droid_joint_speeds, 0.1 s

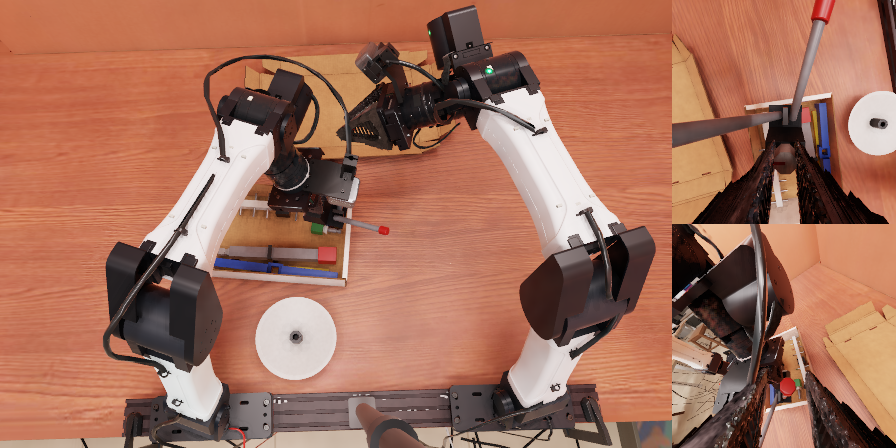R joints 15 113 107 -57 -59 -29, 397 4 276, 3 89 -46, 86 -25 -43, 35. L joints -21 111 97 -76 21 84, 326 60 159, -12 -35 -93, -96 26 3, 20. Camera 38 30 885, 33 0 -95, -3 -100 -1

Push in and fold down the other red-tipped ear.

[0.02, -0.02, -0.02, 0.05, 0.02, 0.02, 0.61, 0.00, 0.00, 0.00, 0.00, 0.00, 0.00, 1.00]
